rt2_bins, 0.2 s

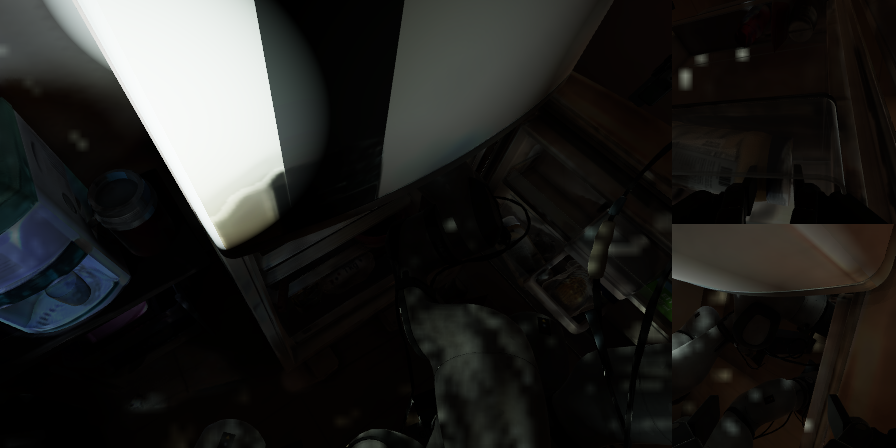R 276 -456 499, -14 64 -75, 42 -65 -63, 89. L 312 -409 121, -9 -60 -79, 99 4 -14, 34. Camera 16 62 906, 46 -16 -87, -33 -95 0

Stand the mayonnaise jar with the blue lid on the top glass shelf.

0 128 128 128 128 128 128 0 128 128 128 128 129 128 158
